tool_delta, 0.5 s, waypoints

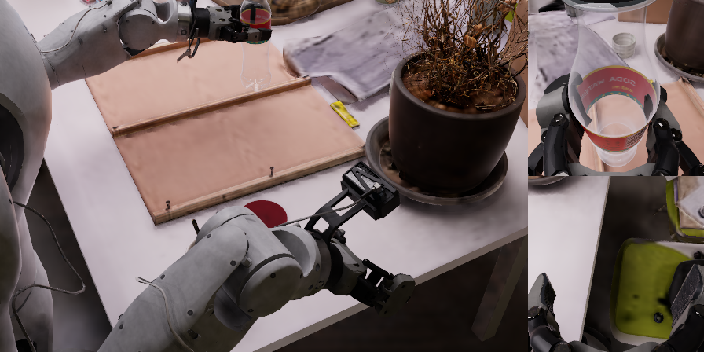R 147 655 543, 67 57 47, 58 -1 -82, 120. L -3 637 1142, 96 17 23, 23 0 -97, 57. Camera 842, 0 67 74, 100 0 0

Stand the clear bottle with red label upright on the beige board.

L485391472521499496459
